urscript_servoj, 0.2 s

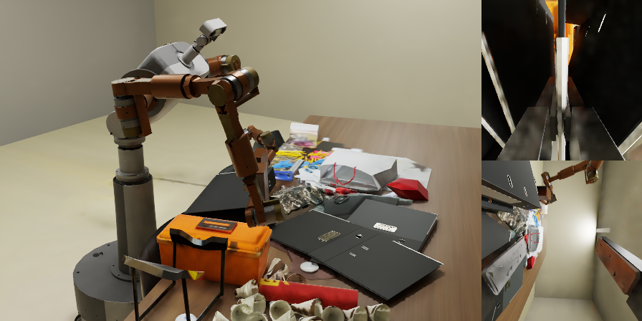R joints 56 55 -87 -81 64 -90 -76, 654 -309 311, -14 99 0, -8 -1 100, 60. L joints 33 66 -49 -105 -89 36 -23, 513 33 145, -7 -99 -15, -4 -15 99, 2. Base. Camera 1020 -1721 902, -28 90 -34, 95 30 0
servoj([0.9828, 0.9530, -1.5235, -1.4069, 1.1112, -1.5645, -1.3253]) # right
rq_move(72) # right
servoj([0.5700, 1.1567, -0.8625, -1.8382, -1.5586, 0.6367, -0.4045]) # left
rq_move(249) # left
set_base([0.000, 0.000, 0.0000])

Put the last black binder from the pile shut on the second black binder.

rq_move(73) # right
servoj([0.5776, 1.1608, -0.8618, -1.8320, -1.5623, 0.6348, -0.3897]) # left
rq_move(255) # left
set_base([0.000, 0.000, 0.0003])
